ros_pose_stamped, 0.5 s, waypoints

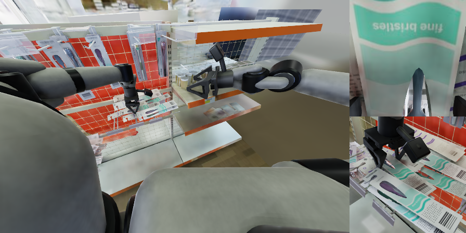R 436 -12 1022, 37 88 -31, 92 -39 0, 89. L 510 288 824, -11 4 -99, -94 -33 9, 62. Base. Camera 64 61 1222, 69 0 -72, -1 -100 0
right_pose: {position: {x: 0.4356, y: -0.0119, z: 1.0216}, orientation: {x: -0.674, y: -0.450, z: -0.488, w: 0.323}}
right_gripper: {position: 0.0890}
left_pose: {position: {x: 0.5103, y: 0.2883, z: 0.8238}, orientation: {x: 0.814, y: -0.577, z: -0.057, w: 0.014}}
left_gripper: {position: 0.0619}
base: {forward: 0.0000, left: 0.0000, turn_left: 0.000}

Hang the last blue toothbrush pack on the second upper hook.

right_pose: {position: {x: 0.4356, y: -0.0119, z: 1.0218}, orientation: {x: -0.669, y: -0.456, z: -0.488, w: 0.325}}
left_pose: {position: {x: 0.5117, y: 0.2860, z: 0.8249}, orientation: {x: 0.815, y: -0.577, z: -0.058, w: 0.015}}
left_gripper: {position: 0.0506}
base: {forward: -0.0001, left: 0.0000, turn_left: -0.001}
